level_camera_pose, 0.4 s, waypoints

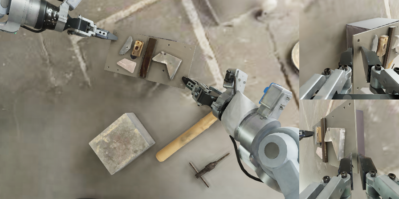R -78 663 59, -65 58 49, 59 80 -15, 10. L -271 662 175, 69 70 -17, 68 -71 -18, 14. Camera 728, -25 97 2, 97 25 0
R481666265435558549559580485010 L432665294569570483568429482014

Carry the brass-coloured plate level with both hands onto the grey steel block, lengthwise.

R480657265434557549558580485000 L432657294569570483568429482000
